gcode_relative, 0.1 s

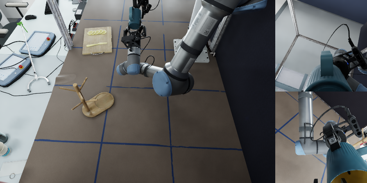R 409 95 367, 20 75 -63, 77 28 57, 41. L 435 162 362, 1 -92 40, -93 14 33, 75. Camera 381 1119 1011, 2 -56 -82, -100 -4 -1

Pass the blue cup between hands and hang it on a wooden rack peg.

T1 G91 G1 X0.0 Y-1.2 Z1.4 A0.0 B0.0 C0.0 S41.7
T2 G91 G1 X-0.1 Y1.3 Z0.1 A0.0 B0.0 C0.0 S35.0
